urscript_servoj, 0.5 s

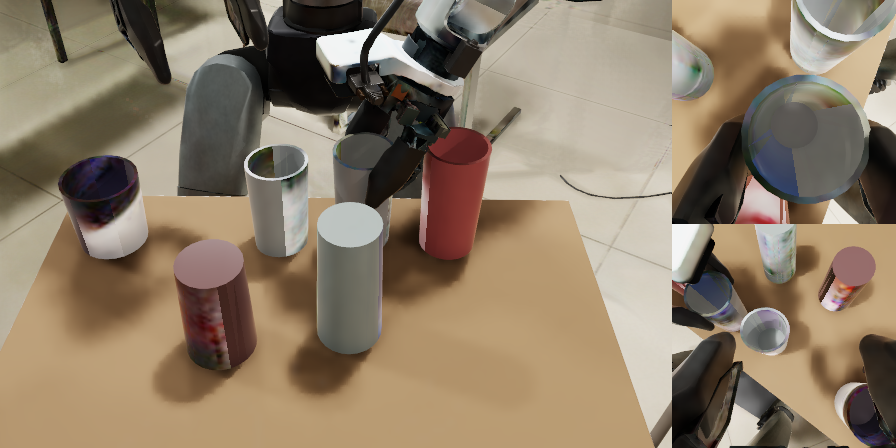R joints -28 -50 15 -23 94 72 -34, 296 -119 111, 55 31 -77, 49 -87 0, 69. L joints -57 29 -67 21 -28 43 -40, 310 3 5, 9 -48 -87, -97 -23 2, 55. Camera 806 -57 374, -75 5 -66, 8 100 -1
servoj([-0.4851, -0.8770, 0.2531, -0.3945, 1.6477, 1.2568, -0.5878]) # right
rq_move(22) # right
servoj([-0.9955, 0.5040, -1.1721, 0.3625, -0.4952, 0.7536, -0.6908]) # left
rq_move(70) # left

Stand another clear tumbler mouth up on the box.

servoj([-0.4828, -0.8775, 0.2361, -0.3921, 1.6551, 1.2502, -0.6113]) # right
rq_move(20) # right
servoj([-0.9945, 0.5038, -1.1626, 0.3649, -0.4844, 0.7498, -0.6784]) # left
rq_move(206) # left
